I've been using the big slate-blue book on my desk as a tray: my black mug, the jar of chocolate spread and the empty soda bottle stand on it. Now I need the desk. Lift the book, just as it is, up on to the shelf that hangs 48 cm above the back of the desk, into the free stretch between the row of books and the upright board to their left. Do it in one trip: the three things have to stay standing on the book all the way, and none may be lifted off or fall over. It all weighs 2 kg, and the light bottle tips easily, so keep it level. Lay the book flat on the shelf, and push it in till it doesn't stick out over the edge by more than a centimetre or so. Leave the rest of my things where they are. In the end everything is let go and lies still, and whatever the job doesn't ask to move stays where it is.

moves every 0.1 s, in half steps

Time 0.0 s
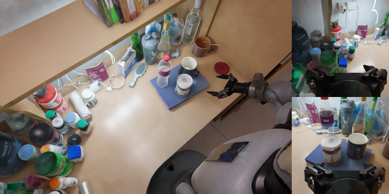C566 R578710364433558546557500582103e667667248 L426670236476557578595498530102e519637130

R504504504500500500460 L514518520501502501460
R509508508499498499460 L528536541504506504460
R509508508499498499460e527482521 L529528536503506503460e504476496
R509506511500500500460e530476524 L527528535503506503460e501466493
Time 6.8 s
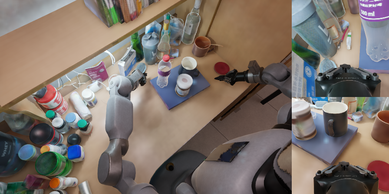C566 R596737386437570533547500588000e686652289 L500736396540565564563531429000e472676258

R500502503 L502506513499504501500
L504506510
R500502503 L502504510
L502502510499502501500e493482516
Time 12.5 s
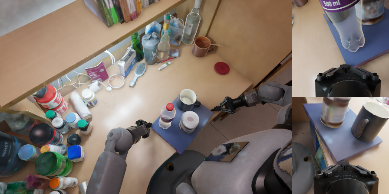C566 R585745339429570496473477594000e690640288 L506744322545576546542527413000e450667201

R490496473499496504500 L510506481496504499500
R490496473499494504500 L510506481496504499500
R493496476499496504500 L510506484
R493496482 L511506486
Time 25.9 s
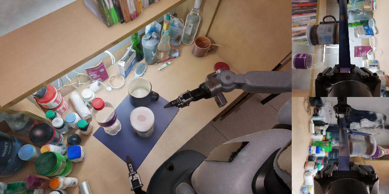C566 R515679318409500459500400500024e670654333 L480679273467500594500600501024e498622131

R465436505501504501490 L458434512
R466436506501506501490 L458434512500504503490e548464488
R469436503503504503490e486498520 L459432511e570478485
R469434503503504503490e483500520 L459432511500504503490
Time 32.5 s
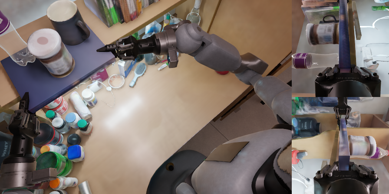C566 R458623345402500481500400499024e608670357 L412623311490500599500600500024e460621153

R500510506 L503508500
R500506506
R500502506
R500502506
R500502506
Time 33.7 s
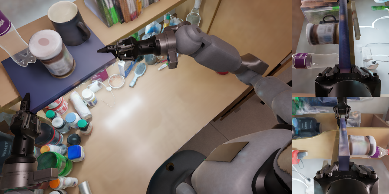C566 R458624345402499481501400500025e609671356 L413624311490499599500600501025e460621153

R500504503499500499523 L500504500499500499523
R500506503501500499520 L500504500497500500519
R499518499501500496506 L500518500496500499506
R497522497500500494500 L499522499
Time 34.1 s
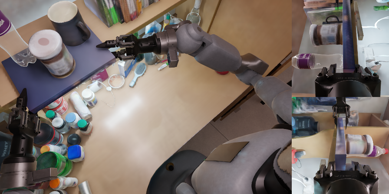C566 R458622346402498482502400500046e609671356 L413622311490498600500600502045e460621153

R497518497 L499520499
R500512497 L496516499
R505508489500504497500 L506510491496502499500
R511504480500508497500 L514506483
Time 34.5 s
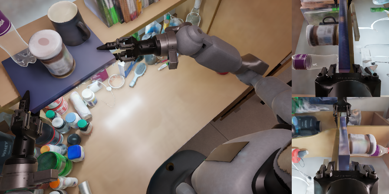C566 R458624345401500484500400501046e609671356 L414625310491501600500600499045e461621152

R523498459501512499500 L526496470499506501500
R532500447503518497500 L542496462497510500500
R537498436501520496500 L542494460497510500500
R536496434500518497500 L543492461499510501500
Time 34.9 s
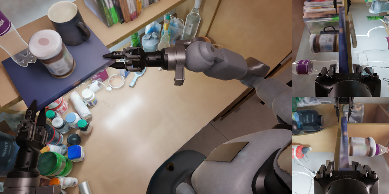C566 R464624337400503500497400500046e611673354 L421624302498503600500600497045e467622146

R527494443500512500500 L532494470499506501500
R520496456500508500500 L524496478500504500500
R511498477500504500460 L515496490500504500460
R503498486500500500460e493508493 L506496497500502500460
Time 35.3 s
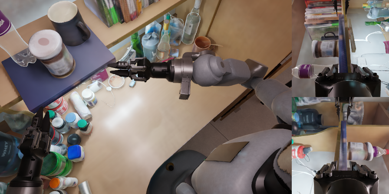C566 R468624331400503505497400500025e610674354 L426624299501504600500600496024e472623143

R500500497500500500466e494508494 L500496500500500500467
R500498497500500500486 L500496500500500500486
hold
hold
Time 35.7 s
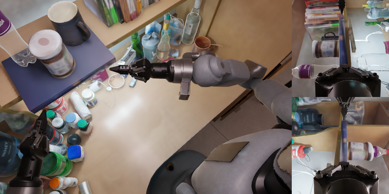C566 R468624331400504506496400500000e609675353 L426624299501504600500600496000e471623143

hold
R497498503 L497498503
R496500507 L494500506
R490500513499502499500 L490500513499498501500
R488500519 L486500514
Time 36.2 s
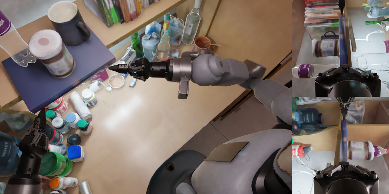C566 R466624332400504506496400500000e608674353 L425624300500504600500600496000e470622144

R486500520500502497500 L488500516497498500500
R486500520500504497500 L483500517
R482498524500504497500 L482498522497498500500
R478500532500506494500 L475500526494496500500
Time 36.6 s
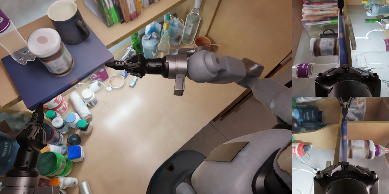C566 R464623334400505507495400500000e606673354 L422624304499506600500600494000e467622147

R475502537500506494500 L474500527494496500500
R474502539499506496500e473498499 L474500527
R475504540499506496500e473500499 L472502529496496499500
R475502543499508496500 L472502529494494500500
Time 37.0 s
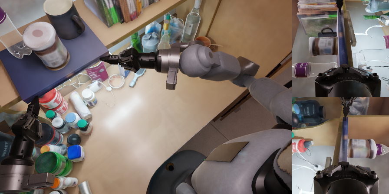C566 R459624341401509511491400501000e600672355 L417624310497510599501600490000e460621152

R477502541500508494500 L475500526496496501500
R481502534500506494500 L476500522
R484504529 L478500517497496500500
R486504526499504499500 L482502513
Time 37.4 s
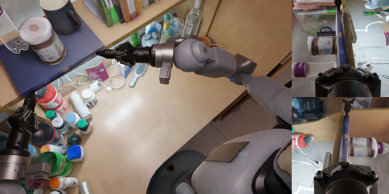C566 R455623346402512513488401501000e597670357 L414624315495512599500599488000e457620156

R489504523 L486500512
R490502519500504497500 L487500510499498499500
R492502517 L489502509
R492502517 L490502507
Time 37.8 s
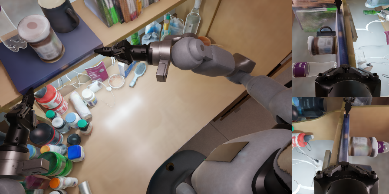C566 R454623348402513514488401501000e595669357 L412624316495512599501599488000e455620158

R495504514 L492502506497498500500
R495504514499504499500 L492502506
R495504514 L492500506
R495504514 L493500504
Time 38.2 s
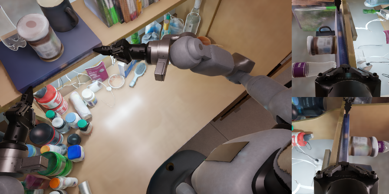C566 R453623349402513515487401502000e594669357 L411624317494514599501599486000e454619159

R497504511 L494500503
R499504510 L494500500
R499504510 L494500500
R499504510 L496500501
R500504508 L496500501
R499502507 L497502500
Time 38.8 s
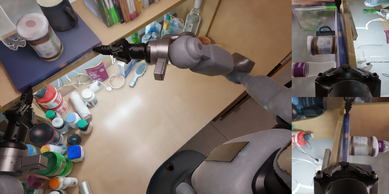C566 R452624350402513515487401502000e594669357 L411624318494514599501599486000e454619159

R500502506
R500502506
R501502504
R501502504
R511492497 L505490489
R520480491 L510480479
R535458475500500500514 L519460463500500500514
R546446464501498501509 L529450456500502500509
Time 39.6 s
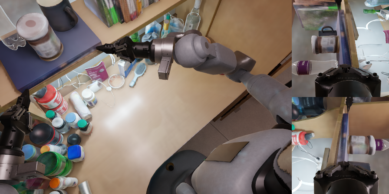C566 R457620348403515517486401503006e594667358 L412619312493515599502599486005e457620156

R540448467503498503526 L528452460501502501526
R532460475501498501520e492498500 L522464468501502501520
R529466475501498501534e487502496 L521470473501502501534
R528464474500498503523 L518470473501502501524
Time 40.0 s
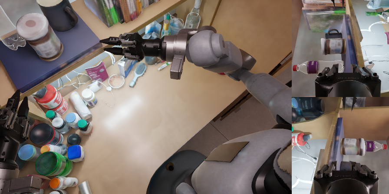C566 R463613345403514517486401503034e594666359 L415613306493514599502599486033e461622151

R528468474501498501534 L521470473500502500534
R529464475501498501523 L518470473499502501524
R529466475501498501534e486496500 L518468473500502503534
R529466478501498501523e483498497 L516468471501502501524
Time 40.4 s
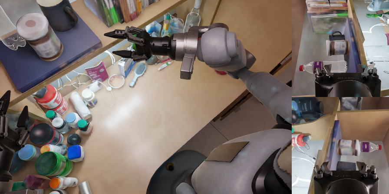C566 R469608342403515517485401503073e592663360 L417607300493514599501599486073e464624149

R525468477500496503529 L517472474501502501529
R522470480501498501518 L515476479500502500518
R514482486501498501511 L514488488500502500511
R505490489 L508494497
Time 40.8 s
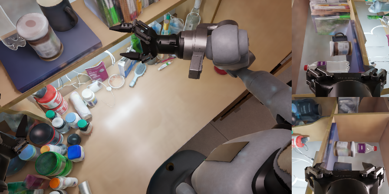C566 R473603339402514516486401503102e590662361 L419603296493514599502599486101e467625147

R501498493 L508500500
R501500493 L507500501
R501500493 L507500501
R501500493 L506500500
R503500494 L503500500
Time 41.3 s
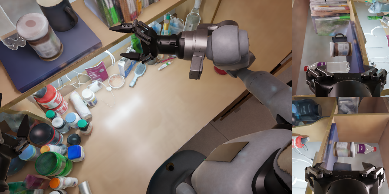C566 R473603339402514516486401503102e590662361 L419603296494514599501599486101e467625147

hold
hold
hold
hold
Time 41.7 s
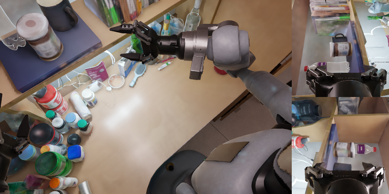C566 R473603338402514516486401502102e590662361 L419603296494514599501599486101e467625147

hold
hold
hold
hold
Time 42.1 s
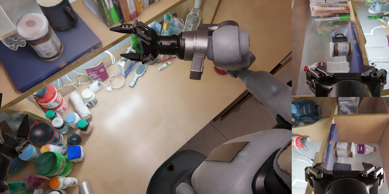C566 R473603338402514516487401502102e590662361 L419603296494514599501599486101e467625147

hold
hold
hold
hold
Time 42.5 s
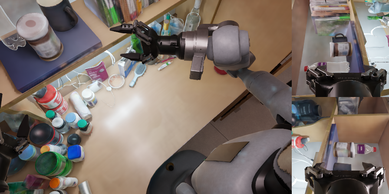C566 R473603338402514516487401502102e591662361 L419603296494514599501599486101e467625147

done
